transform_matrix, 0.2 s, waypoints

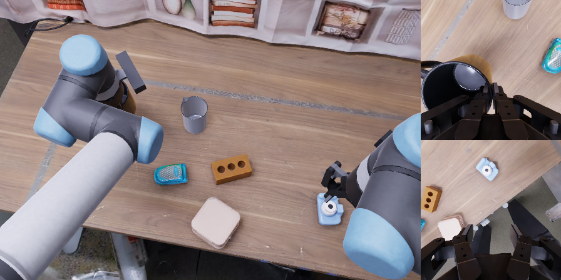R 346 -222 330, 0 6 -100, -64 -77 -5, 53. L 556 289 190, 19 3 -98, -76 -63 -17, 5. Camera 93 -21 1045, 44 8 -90, 17 -99 0
right matrix: 0.768 -0.641 0.001 0.346 -0.639 -0.766 0.065 -0.222 -0.041 -0.050 -0.998 0.330; gripper: 0.053
left matrix: 0.627 -0.755 0.191 0.556 -0.773 -0.634 0.031 0.289 0.098 -0.167 -0.981 0.190; gripper: 0.005

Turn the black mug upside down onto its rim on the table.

right matrix: 0.800 -0.596 -0.068 0.377 -0.571 -0.792 0.218 -0.162 -0.183 -0.136 -0.974 0.346; gripper: 0.050
left matrix: 0.425 -0.784 0.452 0.540 -0.884 -0.468 0.020 0.274 0.196 -0.408 -0.892 0.210; gripper: 0.000
